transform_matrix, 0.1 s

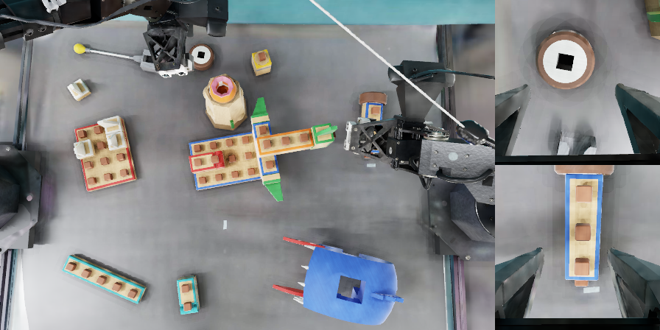R 126 -259 82, 35 -1 -94, -5 -100 0, 47. L 289 94 61, 2 -24 -97, -100 -6 0, 65. Camera -13 -23 721, 12 0 -99, 2 -100 0
right matrix: 0.937 -0.052 0.346 0.126 -0.050 -0.999 -0.015 -0.259 0.346 -0.003 -0.938 0.082; gripper: 0.047
left matrix: 0.053 -0.998 0.017 0.289 -0.969 -0.056 -0.239 0.094 0.239 -0.003 -0.971 0.061; gripper: 0.065

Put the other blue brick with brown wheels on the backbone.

right matrix: 0.934 -0.067 0.352 0.130 -0.060 -0.998 -0.031 -0.264 0.353 0.008 -0.936 0.076
left matrix: 0.053 -0.998 0.018 0.294 -0.967 -0.056 -0.248 0.087 0.249 -0.004 -0.969 0.055; gripper: 0.066
